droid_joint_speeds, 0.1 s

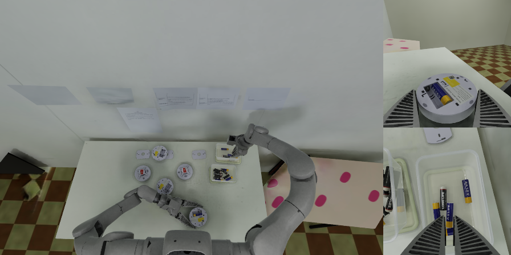R joints 51 -47 -131 -85 46 -29 45, 538 -259 45, 2 16 -99, 98 -20 -1, 14. L joints 48 56 50 -100 -20 -22 -60, 166 -31 25, -32 -88 -35, -94 34 -1, 107. Camera 38 -21 1296, 48 3 -87, 3 -100 -1

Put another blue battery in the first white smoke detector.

[-0.05, 0.02, 0.01, 0.05, 0.00, 0.03, -0.02, 0.86, 0.00, 0.00, 0.00, 0.00, 0.00, 0.00, 0.00, 0.14]
